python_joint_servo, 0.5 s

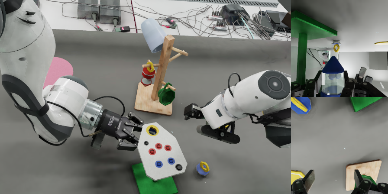R joints 63 1 -13 -149 -45 164 -72, 321 -136 133, 37 13 -92, 23 95 23, 75. L joints -23 27 -13 -136 -100 113 -17, 266 39 114, -32 -92 -24, 95 -32 -3, 40. Camera -116 197 787, 63 -19 -75, -13 -98 14
right.servo_j([1.099, 0.026, -0.234, -2.600, -0.785, 2.862, -1.250])
right.gripper.move(0.075)
left.servo_j([-0.403, 0.479, -0.220, -2.373, -1.739, 1.980, -0.301])
left.gripper.move(0.040)

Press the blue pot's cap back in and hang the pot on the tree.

right.servo_j([1.214, -0.076, -0.287, -2.748, 0.354, 2.820, -1.792])
right.gripper.move(0.062)
left.gripper.move(0.001)
